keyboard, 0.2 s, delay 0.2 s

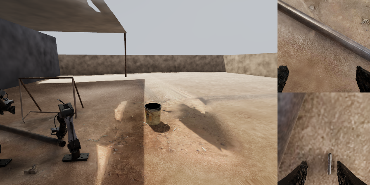R -778 761 1218, -24 97 -2, -5 1 100, 43. L -1190 468 1159, -6 88 47, 99 -1 14, 94. Camera 785, 0 23 97, 100 0 0

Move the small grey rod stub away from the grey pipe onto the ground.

R> x9
